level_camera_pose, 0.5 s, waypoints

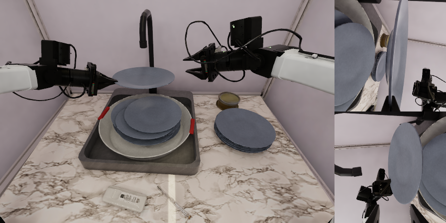R 73 235 525, -80 33 50, 29 94 -16, 37. L -189 308 537, 82 34 45, 24 -93 26, 3. Camera 563, 1 64 77, 100 -2 0
R518559381420533550529594484037 L453577384582534545524407526003

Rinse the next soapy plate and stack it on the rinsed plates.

R517561383421533552528594482038 L454568384584526547521403515000
